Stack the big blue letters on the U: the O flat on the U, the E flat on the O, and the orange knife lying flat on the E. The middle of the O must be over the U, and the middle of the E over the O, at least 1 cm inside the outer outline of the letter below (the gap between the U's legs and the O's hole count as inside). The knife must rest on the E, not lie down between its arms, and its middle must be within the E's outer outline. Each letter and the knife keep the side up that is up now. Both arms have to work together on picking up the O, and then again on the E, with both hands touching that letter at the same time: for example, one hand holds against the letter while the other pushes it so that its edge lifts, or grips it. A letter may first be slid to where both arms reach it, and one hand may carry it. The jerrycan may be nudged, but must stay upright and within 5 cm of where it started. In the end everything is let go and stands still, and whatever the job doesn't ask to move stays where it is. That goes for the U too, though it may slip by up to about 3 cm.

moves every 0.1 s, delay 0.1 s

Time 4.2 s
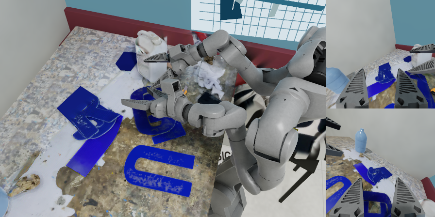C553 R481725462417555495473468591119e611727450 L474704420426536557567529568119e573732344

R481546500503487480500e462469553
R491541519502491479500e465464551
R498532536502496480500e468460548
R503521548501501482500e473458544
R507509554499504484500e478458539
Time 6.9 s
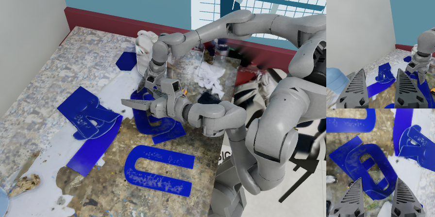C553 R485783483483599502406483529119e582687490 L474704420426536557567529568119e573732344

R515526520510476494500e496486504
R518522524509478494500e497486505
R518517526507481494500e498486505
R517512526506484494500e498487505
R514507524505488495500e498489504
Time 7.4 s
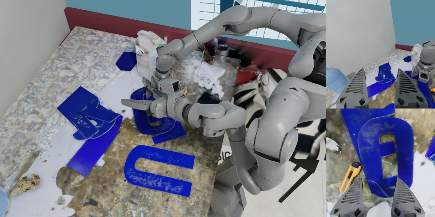C553 R498799497494599514401496485119e581681493 L474704420426536557567529568119e573732344

R510503517503491497500e499492503
R505500510501495498500e500495502
R501499504e499497500
hold
R499500498
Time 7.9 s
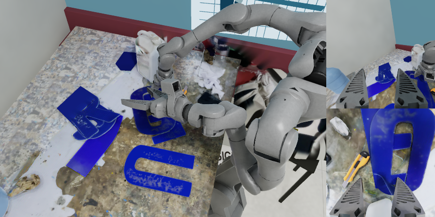C553 R501799502496599516403500478119e581678493 L474704420426536557567529568119e573732344

R499500499
hold
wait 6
L501498504500501501500e497500500
L503491513499504503500e488500498
L508482527498509507500e476500497
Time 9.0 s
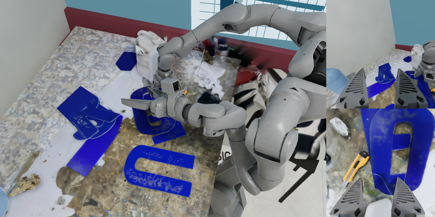C553 R501799502496599516403500477119e580678493 L474703423427535559569530566119e569732344

L512474538497513510500e464498494
L518471546495516513500e453495492
L523472549493517516500e445490490
L527478548491518517500e439484488
L527486544488519519500e435476487
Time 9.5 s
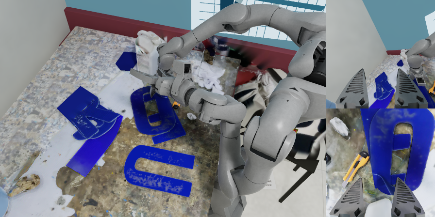C553 R501799502496599516403500477119e580678493 L484692444439527574575549544119e551729341

L524496537484518520500e433468486
L517507527481515520500e433460487
L506516516480512519500e437452485
L493524503478509518500e444445481
L479528490477505518500e452441479
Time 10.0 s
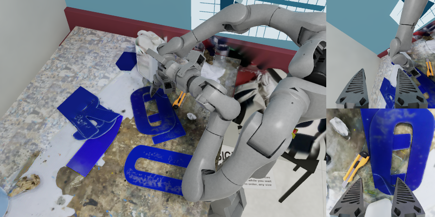C553 R501799502496599516403500477119e580678493 L495696459453535581562578503119e520711333

L466529478478501516500e462439477
L455526468479498514500e471440476
L449520461480495513500e480443477
L449514457483493511500e487449481
L451506457486492509500e493455481
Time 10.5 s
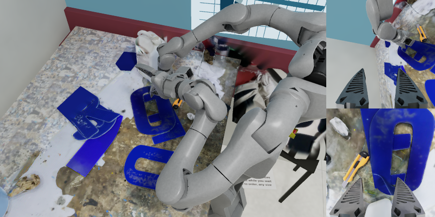C553 R501799502496599516403500477119e580678493 L479712446443551564543585470119e504684323

L458503461489493507500e498464483
L468499469492494505500e500473487
L481500480495496503500e500485493
L490497492e500493497
L497499498
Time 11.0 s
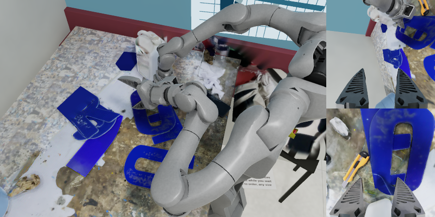C553 R501799502496599516403500477119e580678493 L464713432433555550538583460119e503670317

hold
hold
hold
hold
L500505501499500499500e499500501
L502520507497501496500e497504507
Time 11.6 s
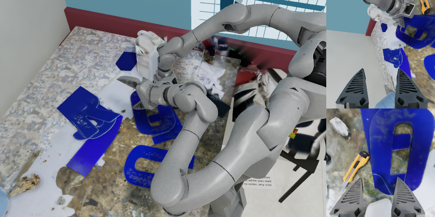C553 R501799502496599516403500477119e580678493 L463714431433555550539583460119e502670318

L506538517494504493500e493508515
L513555527490507490500e490511525
L522567534487509488500e487513535
L532574539486512487500e486511544
L542577540484515486500e486506550
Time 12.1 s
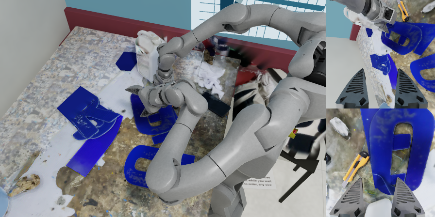C553 R501799502496599516403500477119e580678493 L471743441450575544548566442119e498674330

L548575536483517487500e488501557
L551570530482518488500e490495562
L547562521482517490500e494488565
L537552513482516493500e499482565
L523542505483514496500e503478562
